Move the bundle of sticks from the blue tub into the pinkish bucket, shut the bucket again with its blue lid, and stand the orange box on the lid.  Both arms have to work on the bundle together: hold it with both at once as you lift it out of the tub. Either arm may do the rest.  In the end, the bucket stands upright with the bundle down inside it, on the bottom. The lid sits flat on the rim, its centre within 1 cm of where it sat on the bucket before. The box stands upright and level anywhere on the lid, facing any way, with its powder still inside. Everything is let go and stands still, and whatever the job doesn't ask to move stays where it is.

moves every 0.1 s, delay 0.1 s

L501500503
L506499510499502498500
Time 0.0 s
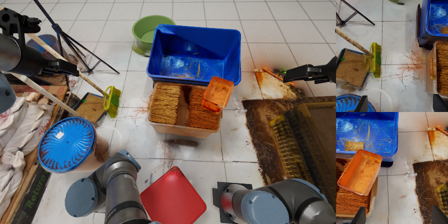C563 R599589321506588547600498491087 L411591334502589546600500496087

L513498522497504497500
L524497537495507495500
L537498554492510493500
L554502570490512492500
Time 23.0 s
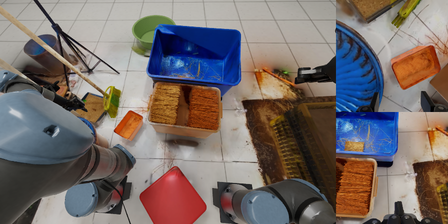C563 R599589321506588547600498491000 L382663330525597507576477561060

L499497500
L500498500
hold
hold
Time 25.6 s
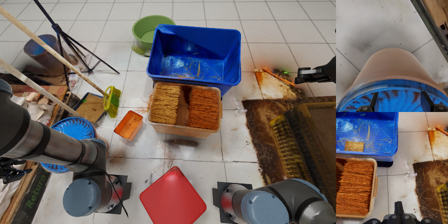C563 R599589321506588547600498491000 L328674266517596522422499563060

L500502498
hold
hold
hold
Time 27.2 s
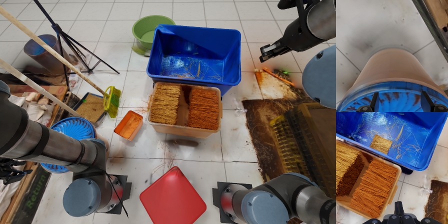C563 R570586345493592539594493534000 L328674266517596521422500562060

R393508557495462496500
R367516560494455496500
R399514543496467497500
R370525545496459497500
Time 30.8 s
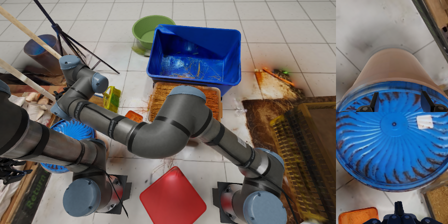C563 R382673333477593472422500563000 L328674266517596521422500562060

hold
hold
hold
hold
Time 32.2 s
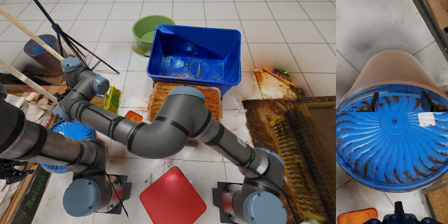C563 R382677333477593472422500563000 L328678266517596521422500562060

R500519499 L502518501
R500518499 L502517501
R500517499 L502516501
R501516499 L502515501
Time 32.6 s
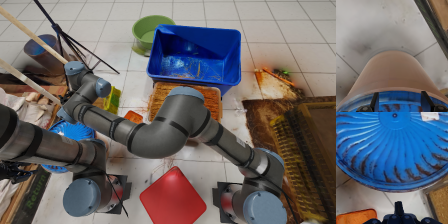C563 R382682333477593472422500563000 L329682266517596521422500562060

R501513499 L502512501
R501512499 L502511501
R500512499 L502511501
R500512499 L502511501
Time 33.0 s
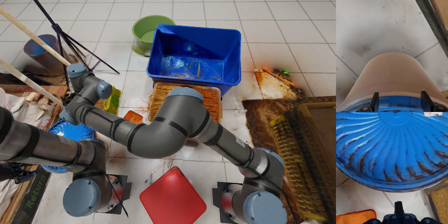C563 R382685332477593472422500563000 L329685266517596521422500562060

R500512499 L501511501
R500510499 L501509501
R500509498 L502508501
R499508497 L502507502
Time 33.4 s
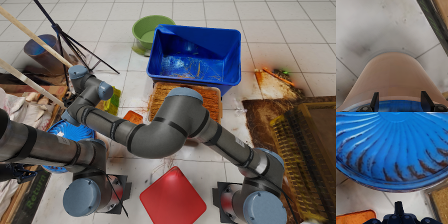C563 R382687332477593472422500563000 L329688266517596521422500562060

R499508497 L503507502
R499508497 L503506503
R499507497 L503506503
R499507497 L503505503
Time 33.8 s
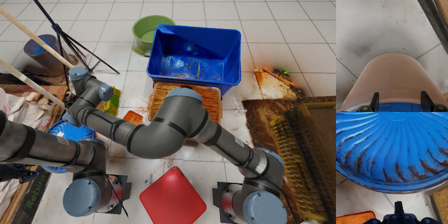C563 R382688332477593472422500563000 L330689267517596521422500562060

R499506497 L503505502
R499505498 L502504502
R498504498 L502503502
R498503497 L502502503
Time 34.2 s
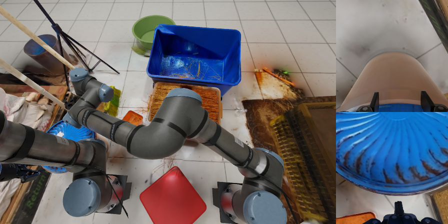C563 R382689331477593472422500563000 L330690267517596521422500562060

R498502497 L503501503
R497501497 L503501504
R497501497 L503501504
R497501497 L503501504
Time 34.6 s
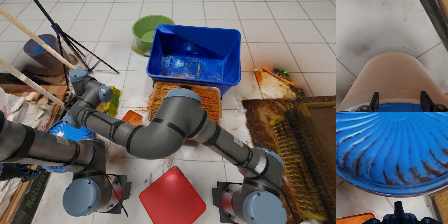C563 R381690331478593472422500563000 L331690268517596521422500562060

R497500497 L503500504
R497500496 L503500504
R497500496 L504500504
R498500497 L504500503
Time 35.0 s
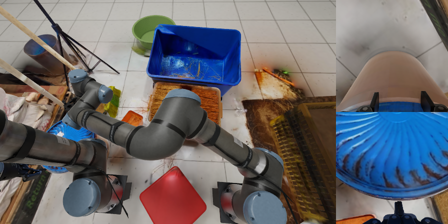C563 R381690330478593472422500563000 L331690268517596521422500562060

R498500498 L503500503
R499501499 L503500502
R499501499 L502501502
L502501501
L502501501
L502501501
L502501501
L502501501
R499500498 L503501502
R498500497 L504501503
R498500497 L504501503
R498500497 L504500503
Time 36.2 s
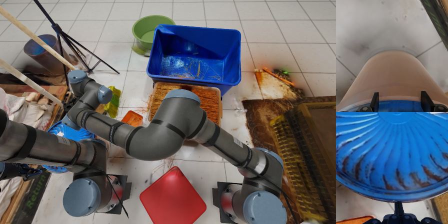C563 R380690330477593472422500563000 L331690269517596521422500562060

R499498497 L504499503
R499496497 L504497503
R499493497 L503494503
R499489497 L503490503
R498483497 L503485503
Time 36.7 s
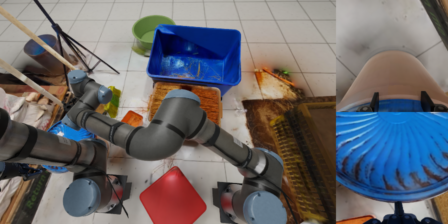C563 R380690330478593472422500563000 L331689269517596521422500562060

R498477497 L502481503
R498473497 L502479503
R498472497 L503477503
R498471497 L503476503
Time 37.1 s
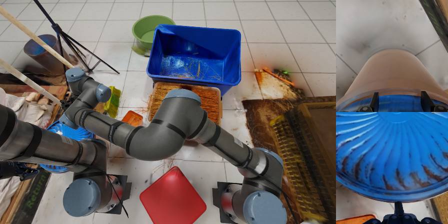C563 R380686330478594472422500563000 L331685269517596521422500562060

R498471497 L503476503
R498477497 L503482503
R498482497 L503488503
R498488497 L503493503
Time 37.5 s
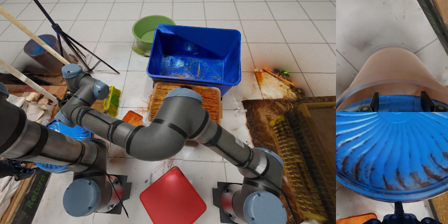C563 R380681330478594472422500563000 L331680269517596521422500562060

R498491497 L502496503
R498493497 L502498503
R498494497 L502499503
R498494497 L502500502
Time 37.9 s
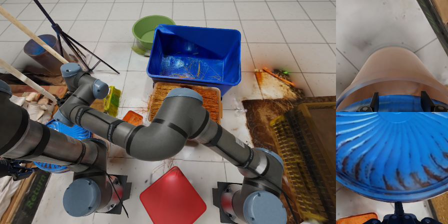C563 R380680330478594472422500563000 L331679269517596521422500562060

R498494497 L503500502
R503495498 L507500505501501499500
R509495500500501500500 L511500508501502499500
R515495501 L516500511501503499500
R519496503499502500500 L519500513501504499500
R518496502 L518500512501503499500
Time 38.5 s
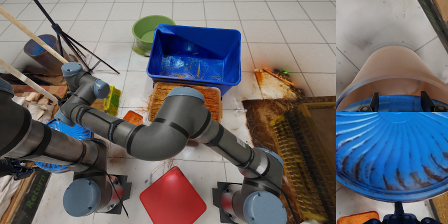C563 R383680330478594473423501563000 L333679270517596521423500563060

R518496503499503501500 L518500512500503499500
R519496503 L519500513500504499500
R520496503499503501500 L520501513500504499500
R521496503 L521501513500504499500
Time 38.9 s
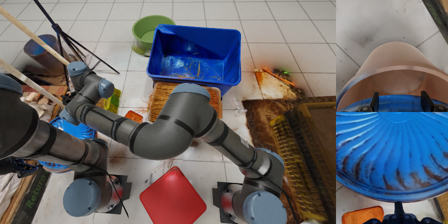C563 R388680332478594473424501565000 L337679272517596520424500566060

R518495503 L519501512500503499500
R518495503499502501500 L519501512500503499500
R519495503499502501500 L520501512500503499500
R520496503499503501500 L521501513500504499500
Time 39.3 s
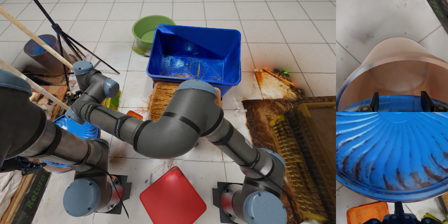C563 R393680333477594473425501567000 L340679275518597519426500567060

R521496503499503501500 L522501513500504499500
R518496503 L519501512500504499500
R518496503499502501500 L520500512500504499500
R518495503500502501500 L520500512500504499500
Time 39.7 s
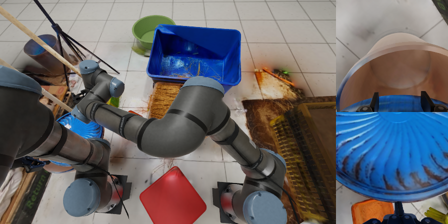C563 R398680334477593473427502568000 L344679277518597518428501570060

R520495503500503501500 L521500513500504499500
R521495503500503501500 L522501513500504499500
R517495503 L520501512501503498500
R518496503499502501500 L520501512501503498500
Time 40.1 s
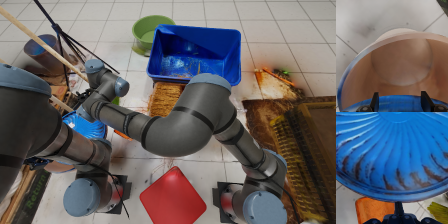C563 R403680335476593474429502570000 L348678280519597517430501572060

R518496503499502501500 L521501512501503498500
R519496503 L522501513500503499500
R521496503499503501500 L522501514500503499500
R517496502 L520501512
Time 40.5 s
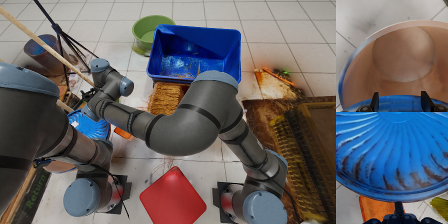C563 R408680337476593474430502572000 L352678282519597517432501573060

R517495502 L520501512
R518495503499502501500 L520501512500503499500
R519495503499502501500 L521501513500503499500
R520495503499503501500 L522501514500503499500
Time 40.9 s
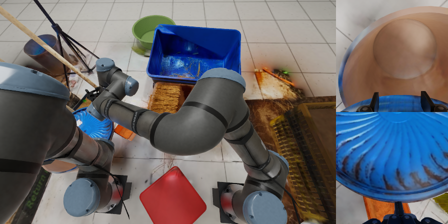C563 R413680338475593474432502573000 L356678285519597516433501575060

R517496502 L520501512500503498500
R517496503 L520501512500503498500
R518496503499502501500 L521501512500503498500
R519496503499502501500 L522501512500503499500
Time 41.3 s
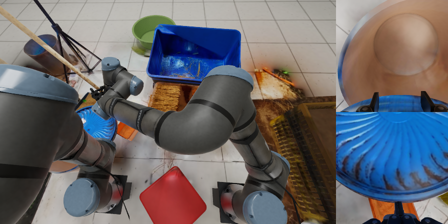C563 R418680339475593474433503575000 L359678287520597515435502576060

R520495503499503501500 L523501513500503499500
R517495502 L520501511
R517495502 L520501511500503499500
R517496503500502501500 L521501512500503499500
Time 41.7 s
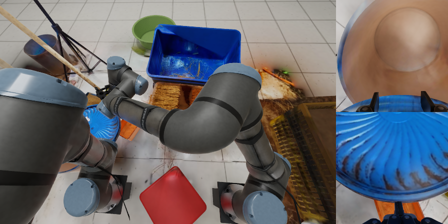C563 R423680340474593475435503576000 L363678290520597514437502577060

R519496503500502501500 L522501513500503498500
R520496504500503501500 L523501513500503498500
R517496503 L521501511501503498500
R517496503 L521501512501503498500
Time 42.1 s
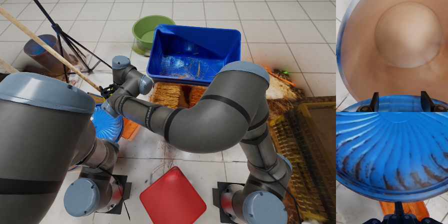C563 R428680342474593475437503577000 L367678292521597513439502579060

R517496503499502501500 L521501512501503499500
R519496503499503501500 L522501513500503499500
R520496504499503501500 L523501514500503499500
R516495503 L520501512
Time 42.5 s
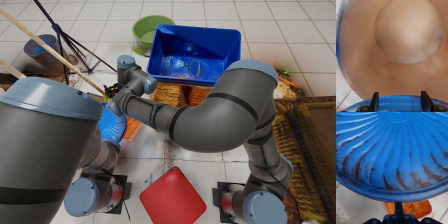C563 R433680343474593476439503579000 L371678295521597513440502580060

R517495503 L520501512
R517495503499502502500 L521501512500503499500
R519495503 L522501513500503498500
R520496503499503502500 L523501513500503498500
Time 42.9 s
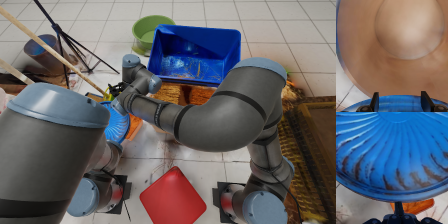C563 R438680344473593476440504580000 L375678297521597512442502581060

R516496502 L520501511500503498500
R516496502 L521501511500503499500
R517496503500502501500 L521501512500503499500
R518496503500502501500 L522501513500503499500
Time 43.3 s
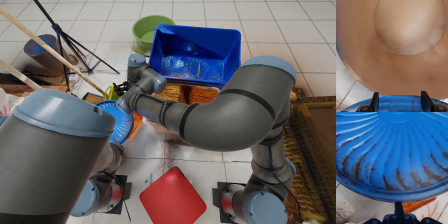C563 R443680345472593476442504581000 L379678300522597511444503583060

R519496503500503501500 L523501513501503499500
R516496503 L520501511501503499500
R515495503 L520501511501503498500
R515495503499502501500 L519501511500502498500
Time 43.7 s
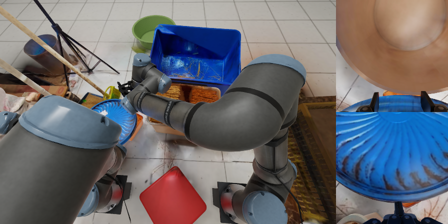C563 R448680346472593477444504583000 L383678302522597511446503584060

R514496502 L519501511500502498500
R514496502 L519501511
R513496501499502501500 L518501510500502499500
R511496501 L517500509
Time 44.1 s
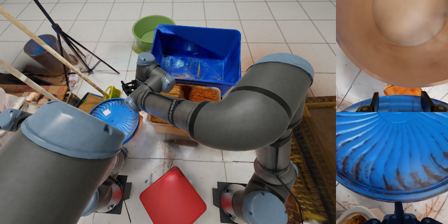C563 R452680347472593477445504584000 L386678305523597510447503585060

R509496501 L515501508
R507495501 L514501507501502499500
R506495500 L513501507
R506495500500501502500 L512501506
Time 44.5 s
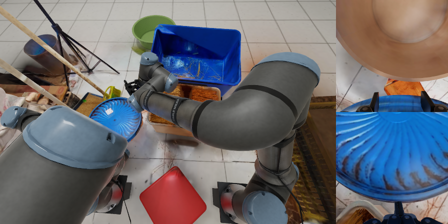C563 R455680348471593477446505584000 L389678306522597510448503585060

R505496500 L512501506500502498500
R505496500 L511501506
R504496500 L511501505
R503495499 L510500505
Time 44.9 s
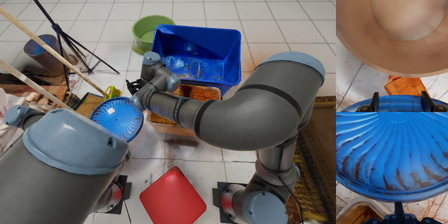C563 R457680348471593477447504585000 L391678307523597509449504586060

R502495499499501501500 L510500504
R502495499 L509500504
R501495499 L509500504
R501496499 L508500504501501499500
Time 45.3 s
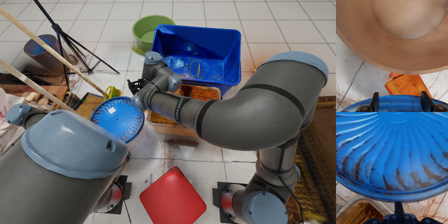C563 R459680349471593477448504585000 L392678308523597509449504586060

R501496499 L508500504
R501496498 L508500504
R501496498 L508500504
R501496498 L508501503
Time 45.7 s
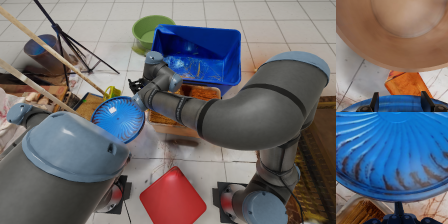C563 R460680349471593477448505585000 L392678309523597509450503586060

R501496498 L508501503
R501496499 L508501503500501499500
R501496499 L508501503
R501496499500501501500 L508501503
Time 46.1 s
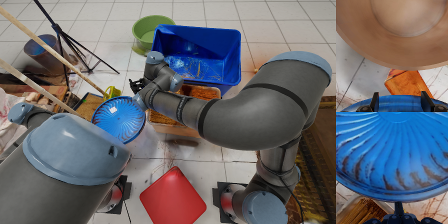C563 R461680349471593477448505585000 L393678309523597509450503587060

R500496498 L507501503
R499496498 L506501502
R498496498 L506501502
R497495498 L505501501
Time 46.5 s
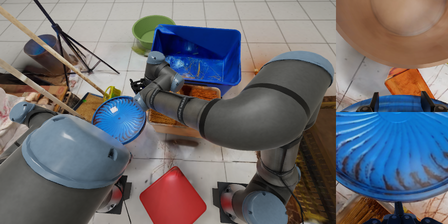C563 R461680349471593477449505586000 L394678309523597509450504587060

R496495498 L505500501
R496495499 L505500501
R496495499 L505501501
R496496499 L505501501
R502496500 L509501504500502498500
R508496501500501502500 L513500507
R513496502 L518500510500503498500
R517496503499502502500 L520500511500503498500
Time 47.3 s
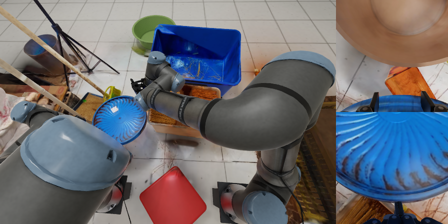C563 R463680350471593478450505586000 L395678310523597508451504587060

R515495503 L519500510500503499500
R516495503 L519500511500503499500
R517496503499502501500 L520500512500503499500
R518496503 L521500513500503499500
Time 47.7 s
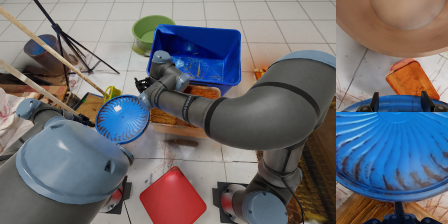C563 R468680351470593478451505587000 L399678313523597507453504588060

R520496504500503501500 L522500513500503499500
R516496503 L519500511
R517496503 L519500511501503499500
R517496504500502501500 L519500512501503499500
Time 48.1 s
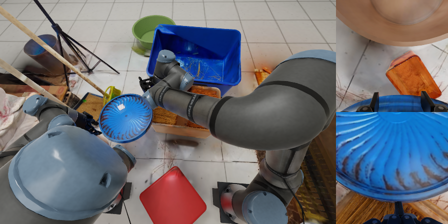C563 R473680352469593478453505588000 L403678315523597507455505589060

R519496504500503501500 L520500512501503499500
R521497504499503501500 L521500513500503499500
R517497504 L518500511
R518497504 L519500512500503499500
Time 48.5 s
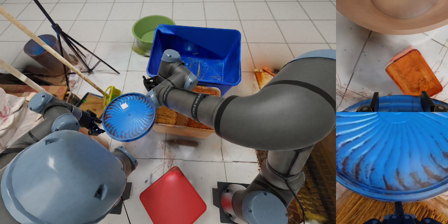C563 R477680353469593479455505589000 L407678318524597506457505590060

R518497504500502501500 L519500512
R520497504500503501500 L521500513500503499500
R521497504500503501500 L522499514500503499500
R517497504 L518499511
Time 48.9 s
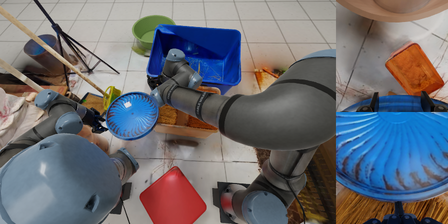C563 R482680354468593479457506590000 L411678320524597505459505591060

R517497504500502501500 L519499511
R518497504499502501500 L519500512500503499500
R520497504499503501500 L520500513500503499500
R521497504499503501500 L522500514500503499500
